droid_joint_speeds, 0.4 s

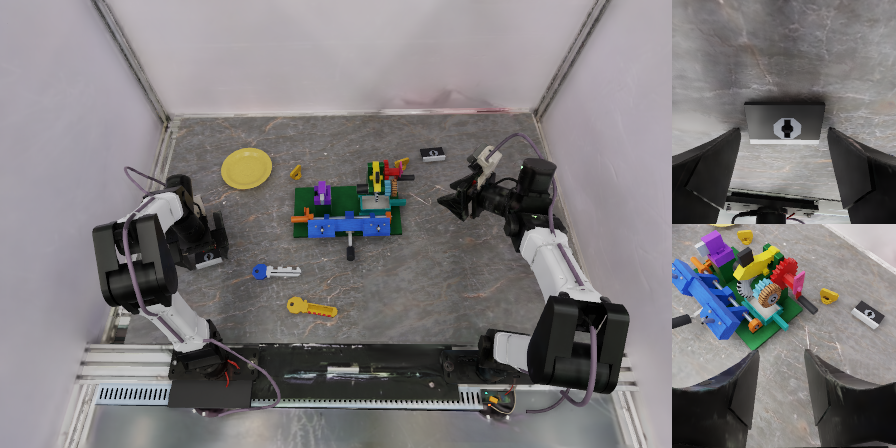R joints -8 73 44 -1 -54 -25, 345 -220 187, 61 73 -30, 77 -64 -1, 46. L joints 14 98 56 -43 -1 -6, 258 366 17, 7 3 -100, 33 -94 0, 85. Camera -160 0 962, 48 4 -88, 2 -100 -3

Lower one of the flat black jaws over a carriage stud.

[0.00, 0.00, 0.00, 0.00, 0.00, 0.00, 0.47, 0.00, 0.00, -0.01, 0.01, 0.00, 0.00, 0.48]
